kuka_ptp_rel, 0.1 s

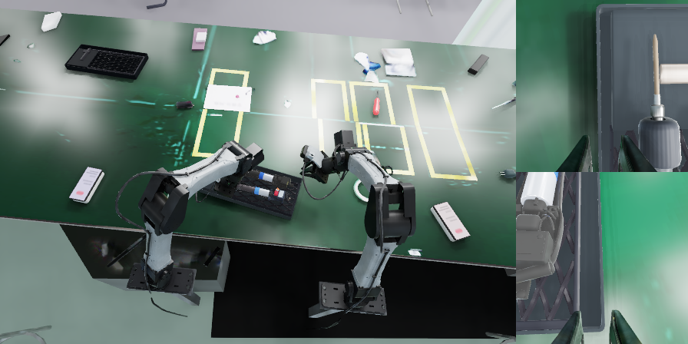R joints 9 112 80 -39 -41 -62, 404 -137 92, 15 68 -71, 98 -21 0, 18. L joints -37 112 90 -75 -19 -116, 304 151 93, 11 34 -93, 97 -22 3, 18. Camera -139 7 973, 51 2 -86, 9 -100 3

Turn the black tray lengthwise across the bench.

R: PTP_REL {A1 0.02, A2 0.00, A3 0.04, A4 -0.06, A5 0.03, A6 0.04}
R: GRIP(17.8)
L: PTP_REL {A1 0.05, A2 -0.07, A3 -0.10, A4 0.03, A5 0.15, A6 0.11}
L: GRIP(18.1)
